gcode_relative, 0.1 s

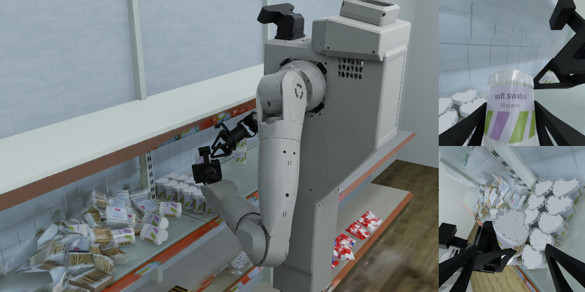R 437 -57 198, 37 83 -43, 45 -56 -70, 88. L 444 -2 161, 72 -69 1, -68 -72 14, 58. Camera -678 1473 913, 54 -77 -34, -81 -58 0

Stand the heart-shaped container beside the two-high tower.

T1 G91 G1 X5.2 Y8.9 Z-6.5 A-0.3 B0.0 C-0.1 S83.0
T2 G91 G1 X-1.3 Y-1.2 Z-1.0 A-0.1 B-0.3 C0.1 S53.1
